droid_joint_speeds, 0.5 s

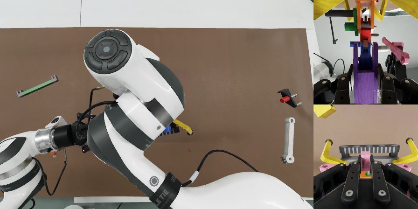R joints 31 37 12 -62 -8 99 34, 565 65 196, 2 1 -100, 17 -98 0, 18. L joints -8 -2 6 -149 -99 95 -31, 449 169 193, 20 -98 1, 98 21 1, 38. Camera 462 0 748, 11 0 -99, 0 -100 0

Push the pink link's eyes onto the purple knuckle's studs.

[0.00, -0.05, 0.02, -0.14, 0.01, 0.07, 0.02, 1.00, 0.00, 0.00, 0.00, 0.00, 0.00, 0.00, 0.00, 0.99]
